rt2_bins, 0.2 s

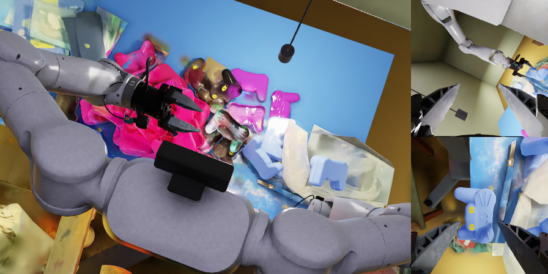R 99 -304 67, -1 1 -100, 100 1 -1, 69. L 219 58 381, -3 -99 12, -42 -9 -90, 77. Camera -10 -45 1699, 15 5 -99, 35 -94 0

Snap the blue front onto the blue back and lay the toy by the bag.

0 128 127 137 128 128 128 37 128 128 128 128 128 128 16
